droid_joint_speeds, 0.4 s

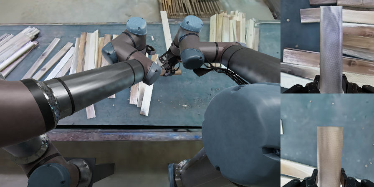R joints 89 -76 110 -123 -79 -95, 526 -131 110, -1 20 -98, -100 -8 -1, 45. L joints 47 -71 103 -122 -90 43, 513 17 111, 0 -1 -100, 100 9 0, 45. Camera 71 -3 767, 43 1 -90, 1 -100 -1

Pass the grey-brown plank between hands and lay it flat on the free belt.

[0.00, 0.00, 0.00, 0.00, 0.00, 0.00, 0.94, 0.00, 0.00, 0.01, -0.02, -0.01, 0.00, 0.32]
